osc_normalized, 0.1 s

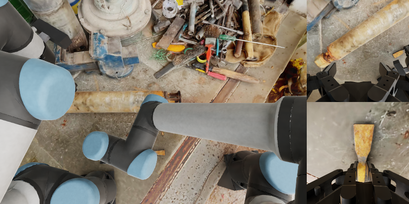R 124 122 25, -4 -34 -94, 99 -12 0, 17. L 332 313 306, -1 2 -100, -65 -76 -1, 85. Camera 63 68 767, 35 -4 -94, -13 -99 -1

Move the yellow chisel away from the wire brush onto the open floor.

[-0.004, -0.006, -0.002, -0.004, 0.002, -0.001, 0.89, 0.000, 0.000, 0.000, 0.000, 0.000, 0.000, -1.00]
